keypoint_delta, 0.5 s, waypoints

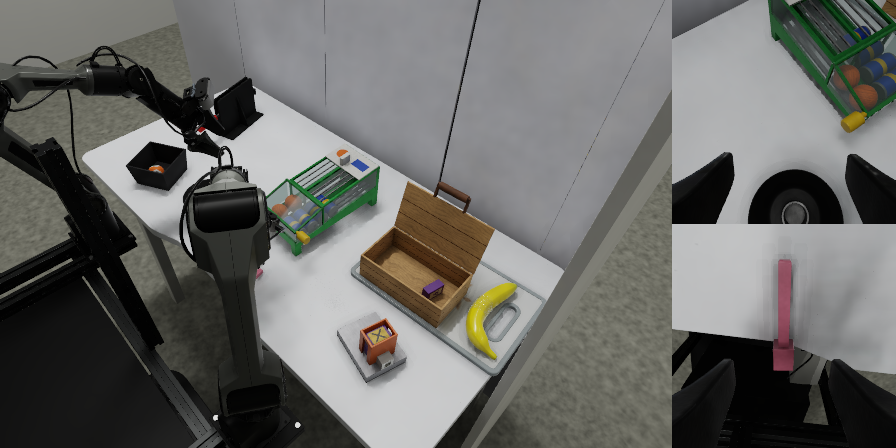R -201 760 591, -7 99 -8, 80 1 -60, 64. L -269 645 875, 64 77 9, 14 0 -99, 80. Camera 836, 0 73 69, 100 0 0

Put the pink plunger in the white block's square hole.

R494510493496499484489498489 L500500500501500495499500504
